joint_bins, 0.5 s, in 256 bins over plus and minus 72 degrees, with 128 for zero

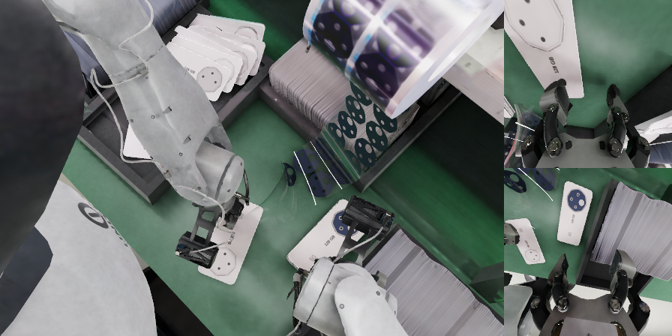R joints -15 -22 -4 -129 -17 48 57, 336 -224 144, 34 4 -94, 30 -95 7, 81. L joints -6 -88 46 -94 63 -36 -24, 278 37 18, -1 0 -100, -38 92 0, 65. Camera 159 -178 965, 23 22 -95, 70 -71 0

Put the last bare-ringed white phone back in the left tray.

128 128 128 128 128 128 128 174 123 118 118 126 109 123 115 190
